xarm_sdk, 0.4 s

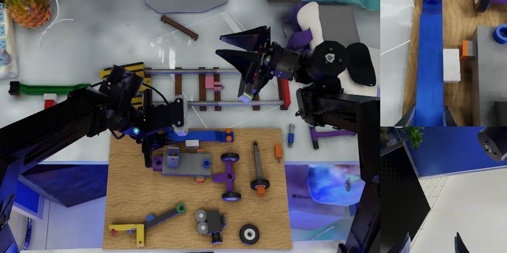R 417 -85 205, 28 96 8, -94 26 23, 33. L 308 16 27, 0 -65 -76, -100 0 0, 22. Camera -5 -2 855, 37 -2 -93, -4 -100 1
right.set_servo_cartesian([417.4, -85.3, 204.8, 69.4, 76.0, 143.6])
right.set_gripper_position(324)
left.set_servo_cartesian([307.5, 16.3, 27.1, 180.0, -40.8, -90.0])
left.set_gripper_position(211)

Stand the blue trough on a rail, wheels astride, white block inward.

right.set_servo_cartesian([417.2, -85.1, 205.0, 69.5, 76.0, 143.8])
right.set_gripper_position(334)
left.set_servo_cartesian([310.8, 23.0, 60.4, 178.9, -41.6, -89.1])
left.set_gripper_position(0)
